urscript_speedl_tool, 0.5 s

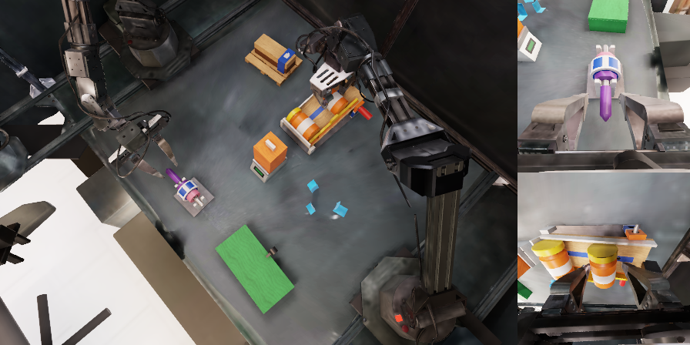R 186 717 424, 4 99 -15, 76 6 64, 60. L -228 710 229, 56 63 -53, -69 1 -72, 36. Camera 793, -1 96 29, 100 1 0

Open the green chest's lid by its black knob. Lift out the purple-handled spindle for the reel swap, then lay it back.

speedl(in_tool([-0.039, -0.052, -0.127, 0.02, -0.10, 0.26]), a=5) # right
rq_move(34) # right
speedl(in_tool([0.000, 0.000, 0.000, 0.00, 0.00, 0.00]), a=5) # left
rq_move(121) # left
